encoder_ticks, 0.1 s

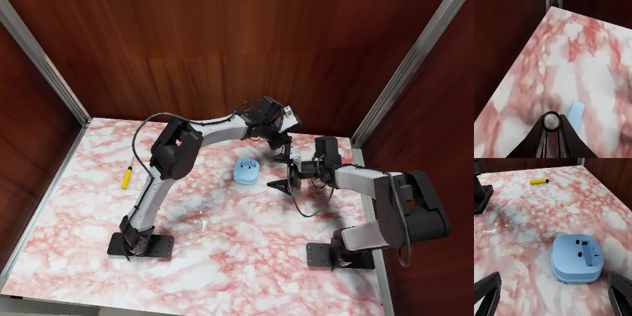R joints 14 80 28 6 -60 -40, 235 -99 116, 11 92 -36, 99 -14 -4, 97. L joints -45 132 102 -16 19 15, 383 -159 97, 23 -71 -67, -94 -35 5, 13. Camera -190 -4 849, 54 3 -84, 5 -100 0
2211,2960,2361,2114,1362,1588,97,1534,3544,3213,1865,2270,2218,13

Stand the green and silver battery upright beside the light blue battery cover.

2222,2949,2350,2120,1357,1580,98,1518,3593,3254,1860,2199,2175,0
